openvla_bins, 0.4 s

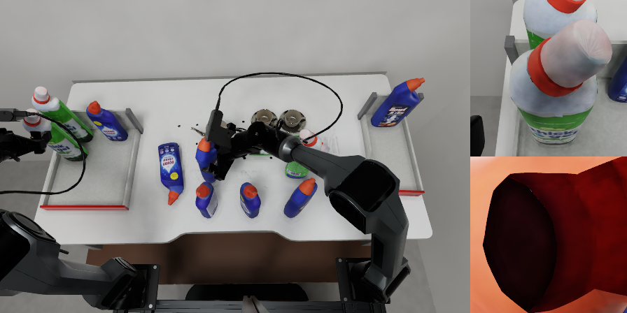R -73 -3 814, -66 18 73, 19 -90 40, 86. L -527 -54 724, -1 -36 93, 100 0 1, 91. Camera 862, -3 -41 -91

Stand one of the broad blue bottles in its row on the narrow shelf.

128 122 112 128 130 129 115 128 130 123 128 128 128 234
